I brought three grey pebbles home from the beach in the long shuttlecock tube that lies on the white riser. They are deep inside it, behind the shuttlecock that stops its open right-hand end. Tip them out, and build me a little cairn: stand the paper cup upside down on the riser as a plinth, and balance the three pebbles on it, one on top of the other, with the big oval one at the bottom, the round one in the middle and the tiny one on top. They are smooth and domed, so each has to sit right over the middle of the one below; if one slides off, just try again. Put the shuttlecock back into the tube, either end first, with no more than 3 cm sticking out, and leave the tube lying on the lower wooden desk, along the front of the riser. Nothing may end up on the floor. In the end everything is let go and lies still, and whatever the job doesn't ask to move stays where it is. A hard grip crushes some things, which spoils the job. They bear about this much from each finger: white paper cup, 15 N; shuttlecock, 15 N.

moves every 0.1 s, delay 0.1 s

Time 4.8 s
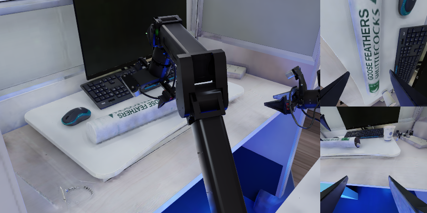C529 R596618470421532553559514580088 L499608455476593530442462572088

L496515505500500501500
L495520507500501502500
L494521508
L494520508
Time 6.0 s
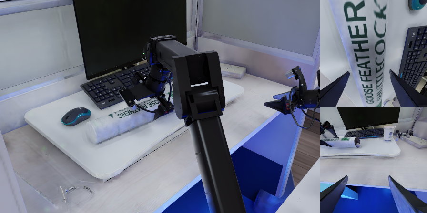C529 R596618470421532553559514580088 L496621459475592530442461572088

L498511503
L499509503
L500507502
L501505501
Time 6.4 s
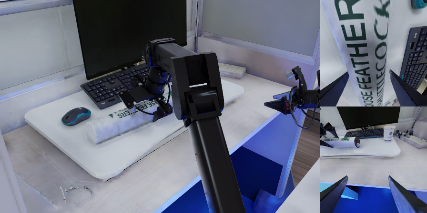C529 R596618470421532553559514580088 L495623460474592530442461572088

L501504501
L501504501
L500503501499501500460
L501503501499501500460
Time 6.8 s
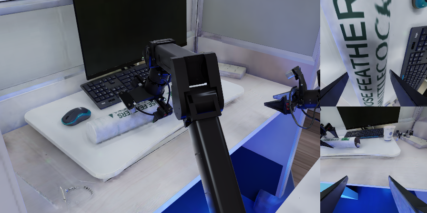C529 R596618470421532553559514580088 L495623460474592530443461572081

L501502500499500500460
L501502500499500500460
L501502500499500500460
L501501500499500500460
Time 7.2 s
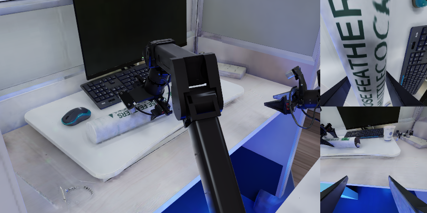C529 R596618470421532553559514580088 L495623460475592530443461572067

hold
hold
hold
hold
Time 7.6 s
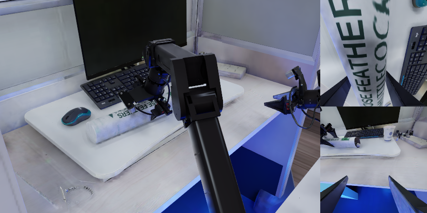C529 R596618470421532553559514580088 L495623460475592529443461572067

R496499500500497500460 L500498499
R493498500501494499460 L500495500
R485494500503486499460 L501490498
R478490499504480500477 L502484497
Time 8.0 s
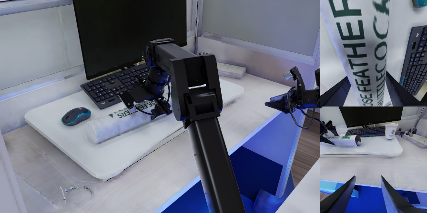C529 R594620470420535548555513582049 L495623460475593528443462573067

R469483498506472501490 L503478494
R465480498508467501500 L503473492503501500490
R463479498509465501500 L507470486504501500490
R464481497509465501500 L510466482505501500490
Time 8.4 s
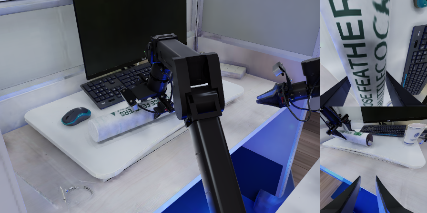C529 R584617471410537521526511596033 L498620456477594526443465575067

R466485497508465500500 L514470479505502500490
R468487496507465499500 L517474476505502500490
R470490495506465498500 L517478476505502500490
R471493493505466497500 L516479478506501499490
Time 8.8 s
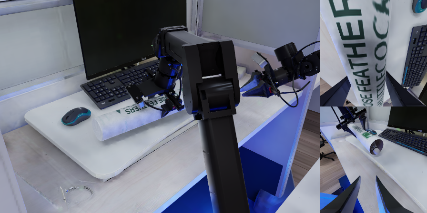C529 R570611472409538484484502599033 L505613446478594527445466576067

R476494492504470497500 L512481483506501499490
R481495492503473498500 L509483487505500500490
R488496492501480499500 L505486492505500500490
R494497492499486499500 L503488495504500500490
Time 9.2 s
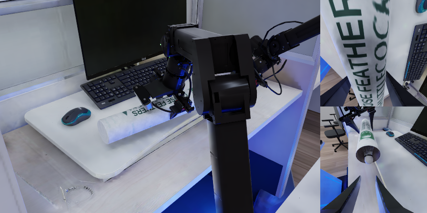C529 R560610472421544456450498587033 L510609438480594529447465577067

R498496493498492500500 L500489500504499501490
R501496494498496501500 L499490502504499501490
R501496495498498501500 L498491502504499501490
R501496496 L496491502504499501490
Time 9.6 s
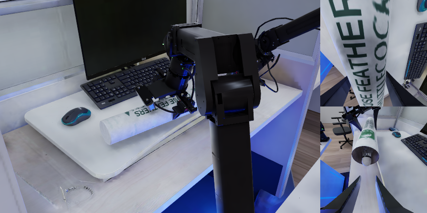C529 R559610471426545450443498582033 L512608437481594529447465577067

R501496496 L496490503504499501490
R501496496497499501500 L496490503504499501490
R500496497 L496492503503499501490
R500497499 L497494502
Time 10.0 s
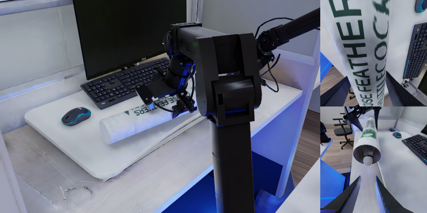C529 R559609470426544449442499582033 L511607437480593531447463576067

L498497501
hold
hold
hold
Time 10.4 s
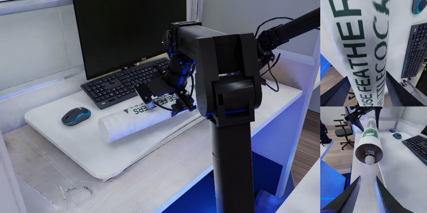C529 R559609470426544448442499581033 L511606438480593532447462576067

hold
R497500498
R495500497501500500500
R489500494502501500500
R485500491503501500500
R483500491504502499500
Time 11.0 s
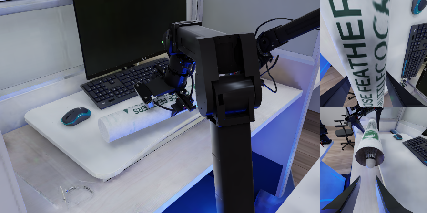C529 R556608468426543448441498581033 L511606438480593532447462576067

R484500494504502499500
R490501498503502499500
R492501499
R492501498
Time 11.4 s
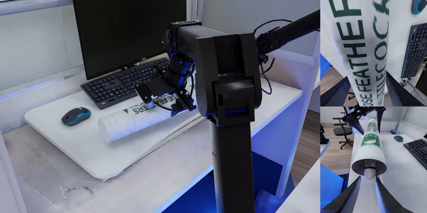C529 R551608464426545449441496581033 L511606438480593532447462576067

R492502497
R493502498
R493502498
R494502498 L502500501
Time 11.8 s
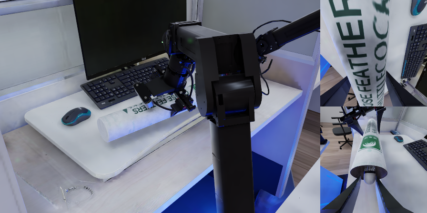C529 R549608463426545449442495581033 L510606437479592532447462575067

R495503499 L502500501
R496504500 L502500500
R497504501 L502501500
R498504501 L502501501
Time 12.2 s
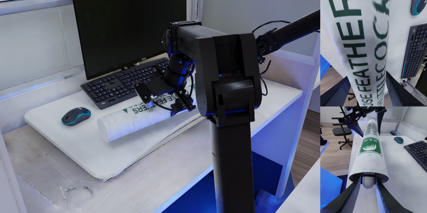C529 R547607462426544449441495581033 L510606438479592532447462575067

R499504502501502499495
R499504502501502499495
R500504502501502499495
R500503502501501499495
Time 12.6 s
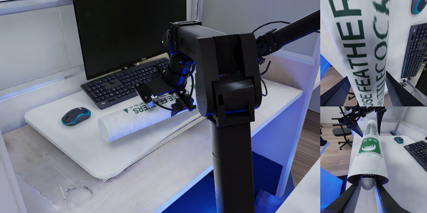C529 R547608462426544449442495581028 L511606438479592532447462576067

R500503502501501499495
R500503502501501499495
R500503502501501499508
R500502502
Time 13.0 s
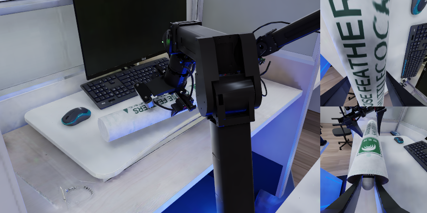C529 R547608462426544449442495581027 L511606438479592532447462576067

R500502502
R500502502
R500502501
hold
L496500497
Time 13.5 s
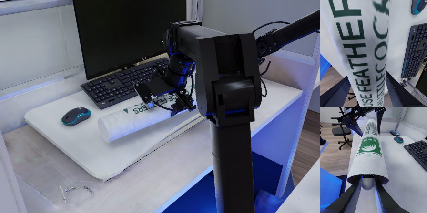C529 R547608462426545450442495581027 L511606438479592532447462576067

L492500494
L482500488
L474498482
L470499479
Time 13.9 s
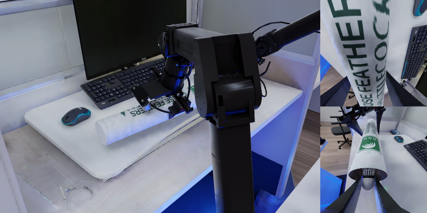C529 R547609462426546451442495581028 L508607435481593532446463575067

L468499479
R500497499 L466500481500500503490
R500497498 L466500481499500503490
R500497497 L457500486498499506490
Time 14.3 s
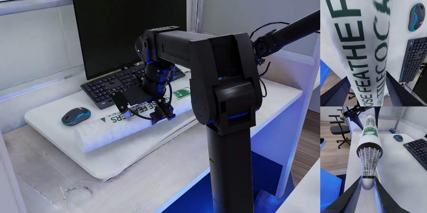C529 R547609462426546452443495582028 L496607428481593532446462575067

R500497497 L449500490497498508490
R500497498 L441501495495496510490
R500497499 L437502496494495510490
R500498499 L436502496493495511490
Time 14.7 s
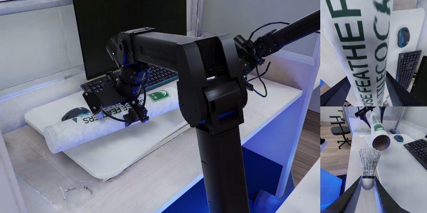C529 R547609462426546451443495582028 L477607426472591530445459573067

L436502495492495511490
L450502494491494511490
L464502492490494510490
L485500492489494510490
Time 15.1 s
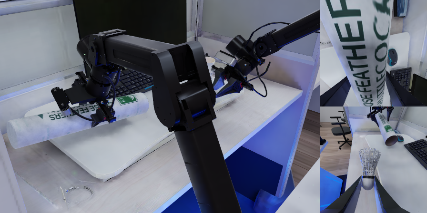C529 R547609462426545450442496582027 L456607426460589522444457571067

L497498492489493511490
L503495494489494510490
L503493497489496509490
L499493494490497508490
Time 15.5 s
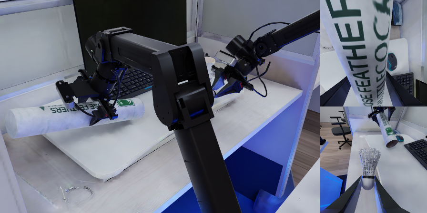C529 R547609462426545450442496582027 L456606426450586512445458572067

L498494493491497508490
L497494493492497507490
L497494493492498506490
L497495492493498505490
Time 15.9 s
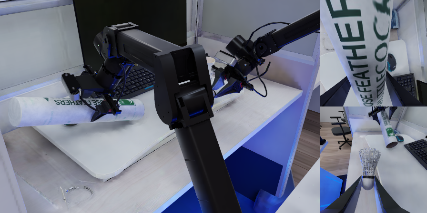C529 R547609462426545450442495582027 L457603427445583507447459574067

L497495492493498506490
L497494493492498506490
L497493494492498506490
L497494493492498506490
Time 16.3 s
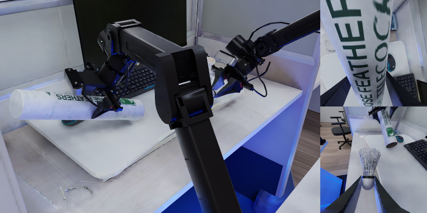C529 R547609462426545450442495582027 L458601428442581503448460576067

L497494493493498506490
L497494493493498506490
L497494493493498506490
L497494493492498506490
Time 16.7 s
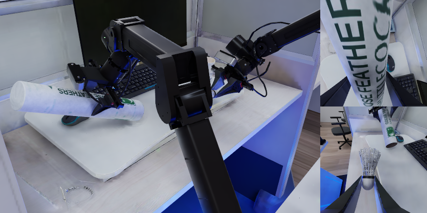C529 R547609462426545450442495582027 L458599428439579500450461577067

L497494493493498505490
L496495491493498505490
L495496489492499505490
L493497489492499505490
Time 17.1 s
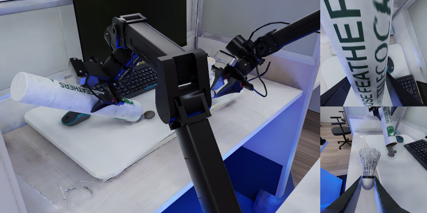C529 R547609462426545450442495582027 L458597428436576497451462578067

L492497488492499505490
L492497487492499505490
L491496486492499504490
L488494486496500501490
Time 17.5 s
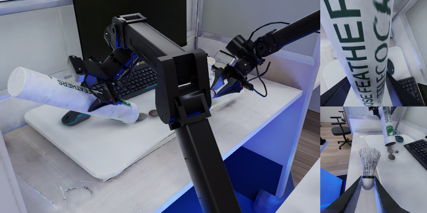C529 R547609462426545450442495582027 L456596426433574494452463579067

L485491485499502499490
L485491486504504493490
L485490486508505490490
L503498490508506487490
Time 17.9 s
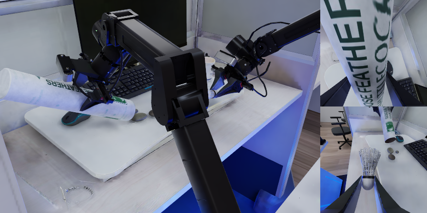C529 R547609462426545450442495582027 L452593423438578500452461579067

L521505494508507486490
L543514501508507486490
L553519504508506486490
L558519506508505486490
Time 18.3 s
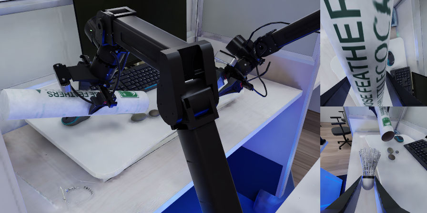C529 R547609462426545450442495582027 L461595422454587515451460577067

L558519505508504486490
L554519503507503487490
L551519503507503488490
L538515502505502491490
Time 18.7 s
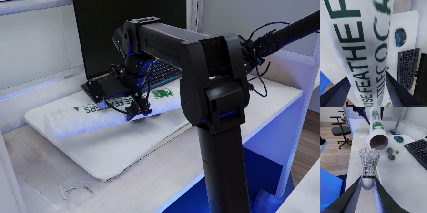C529 R547609462426545450442495582027 L484602425472592528449461576067

L526510502503501494490
L510506499
L503504497
L499503496
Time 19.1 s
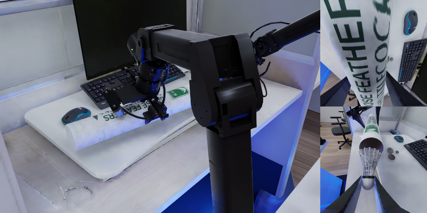C529 R547609462426545450442495582027 L493605426479592534447460575067

L499503496
L498503495
L498503495
L499502496
L499502497
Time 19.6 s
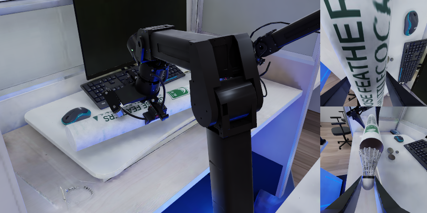C529 R547609462426545450442495582027 L493605426479592533447461575067

L499501497
hold
hold
hold
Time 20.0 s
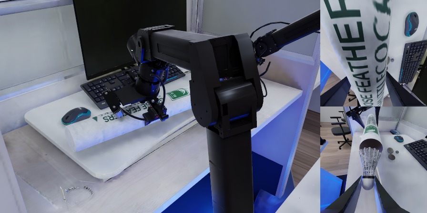C529 R547609462426545450442495582027 L493605425479592532447461575067

hold
R498500500499499499500
R496500500
R495502499497498498500
R494504498496497497500
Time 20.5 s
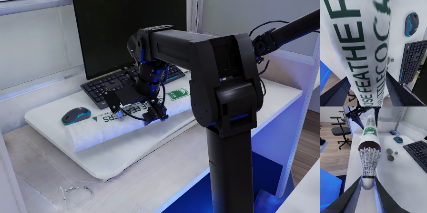C529 R546608462426545450442495581027 L493605425479592532447461575067

R495503497497497497500
R496503495498498498500
R496503494
R496503495
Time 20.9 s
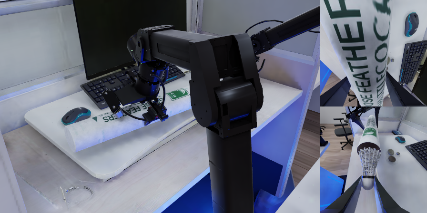C529 R544608462428545447439498580027 L493605425479592532447461575067

R494503496
R494503496
R494503497
R494504498
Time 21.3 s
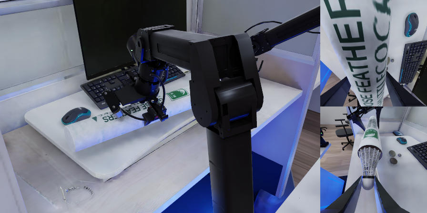C529 R542608460429545446439498579027 L493605425478592532447461575067

R493504497
R494503496 L502501502
R493502495 L503500502
R492501494 L503500502
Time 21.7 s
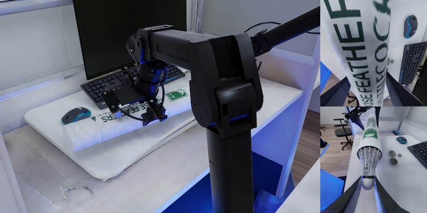C529 R540608459429545447440499580027 L492605424477592531446461575067

R492501495 L503500502
R492499494 L503501502
R491498494 L503501501
R492498495
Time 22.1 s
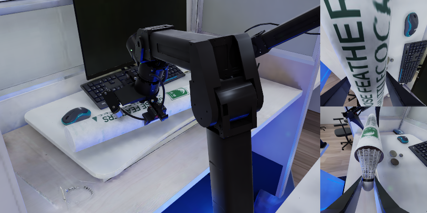C529 R539609457429546446439500580026 L493605425479592533446461575067

R492500496 L497501498
R493502496 L497501498
R494503497 L497500499
R494503498 L497500499
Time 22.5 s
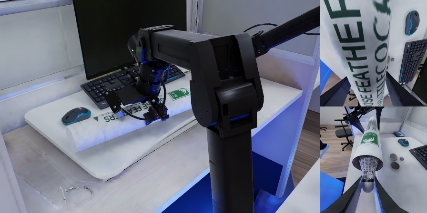C529 R536608455429545445439499579026 L494605425479592533447461576067

R493503497 L497500499
R493503498 L498500500
R493504498
R493504498
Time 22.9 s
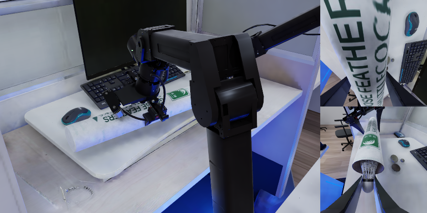C529 R534608454429545445438499579026 L493605425479592532447461575067

R494504498
R493503498499501498500
R493503497
R494504497
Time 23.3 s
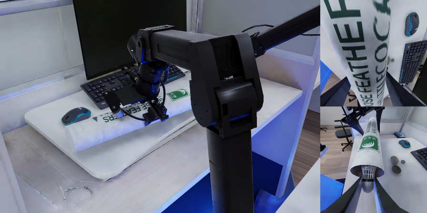C529 R532608452429544445438500579026 L493606425478592532447461575067

R495504498
R495504499
R496504500
R497504501
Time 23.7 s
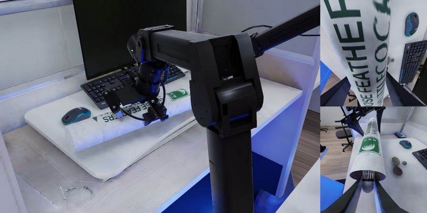C529 R531608451430544444438500579026 L493606425478592532447461575067

R498504502
R499504502
R499504502
R499503502
R499503501
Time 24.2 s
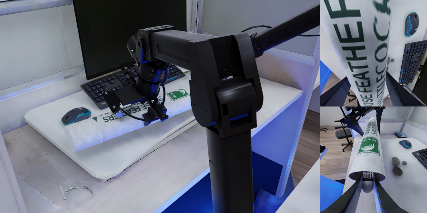C529 R530608451430545445438500579026 L493606425478592532447461575067

R500502501
hold
hold
hold
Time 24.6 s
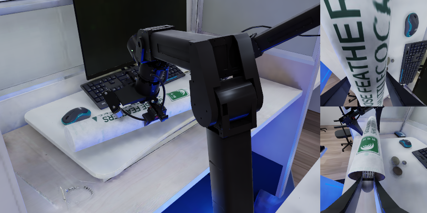C529 R530608451430545445439500579026 L493606425478592532447461575067

R500501500500501500514
R500501500500501500507
hold
hold
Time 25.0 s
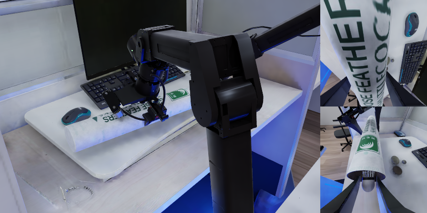C529 R530609451429546446440500580034 L493606425478592532447461575067

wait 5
R502499501
R504499502
R511498507
R518497512
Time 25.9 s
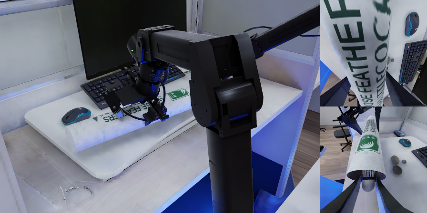C529 R531609452429546446440501580033 L493606425479592532447461575067

R526491518500505499540
R531485520500509498540 L500500499
R534479528500517497540 L510503501498498498490
R535479535499524495522 L520507504497497497490
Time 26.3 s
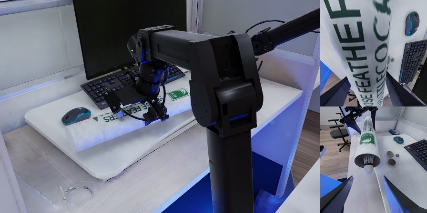C529 R541604459425547453448501585072 L494606425479592532447462575067

R531487544498528493509 L535512506495494495490
R527495551497529493500 L543517507494492494490
R526503556497530492500 L547518507493490493490
R525504558498530492500 L547518507493489493490
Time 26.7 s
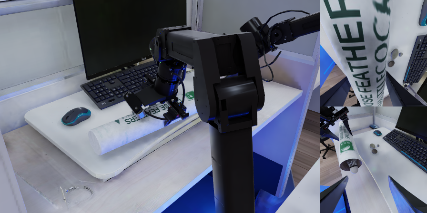C529 R552599477417552481481504598087 L508609429484595527441469575067

R524504559498529493500 L543521506493490494490
R524504559498529493500 L539524504493491494490
R523503560499530494500 L525531501495492496490
R524504560498530493500 L515537499497494498490
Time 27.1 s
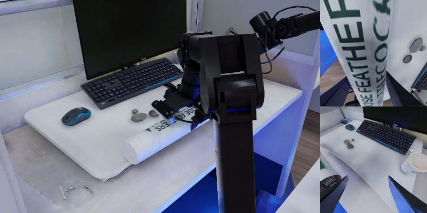C529 R561600499421560512519505598087 L525617432489598518433479571067

R521503560499530494500 L506538498498496499490
R519503558499530494500 L503537499
R504504549499529494500 L500529500
R491503541499528494500 L499524500
